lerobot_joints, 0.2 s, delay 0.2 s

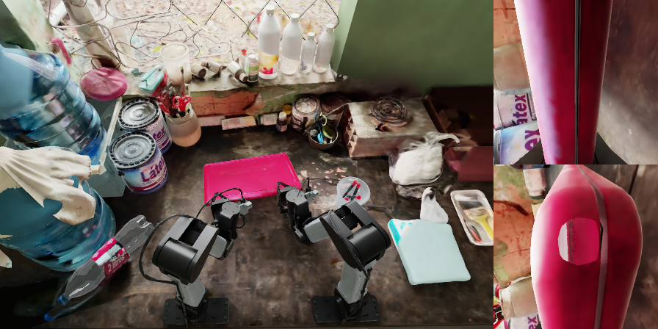R joints 28 105 31 52 12 97, 403 -60 80, 90 23 -36, -36 -6 -93, 19. L joints -25 98 20 53 -38 76, 364 173 82, 91 25 -34, -34 -5 -94, 19. Camera -115 49 984, 57 2 -82, -1 -100 -3
{"right_j1.pos": 27.5, "right_j2.pos": 105.2, "right_j3.pos": 31.3, "right_j4.pos": 52.2, "right_j5.pos": 12.3, "right_j6.pos": 96.8, "right_grip.pos": 19, "left_j1.pos": -24.9, "left_j2.pos": 98.2, "left_j3.pos": 20.0, "left_j4.pos": 52.8, "left_j5.pos": -37.6, "left_j6.pos": 76.0, "left_grip.pos": 19}

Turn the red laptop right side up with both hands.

{"right_j1.pos": 27.4, "right_j2.pos": 89.6, "right_j3.pos": 34.0, "right_j4.pos": 32.9, "right_j5.pos": 13.6, "right_j6.pos": 88.5, "right_grip.pos": 0, "left_j1.pos": -28.0, "left_j2.pos": 88.9, "left_j3.pos": 21.5, "left_j4.pos": 41.9, "left_j5.pos": -38.0, "left_j6.pos": 66.4, "left_grip.pos": 0}
